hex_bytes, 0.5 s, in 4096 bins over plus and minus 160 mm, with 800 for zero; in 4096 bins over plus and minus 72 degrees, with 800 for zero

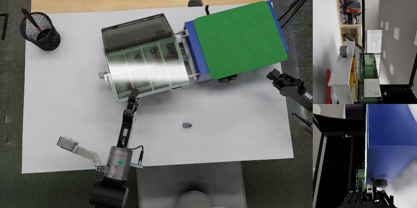R 322 715 204, -77 1 63, 1 100 0, 19. L -56 693 141, 22 1 98, 0 -100 1, 43. Camera 816, 0 98 17, 100 0 0

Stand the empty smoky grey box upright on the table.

800800800800800800B5E957CA89CA64B875863FFF
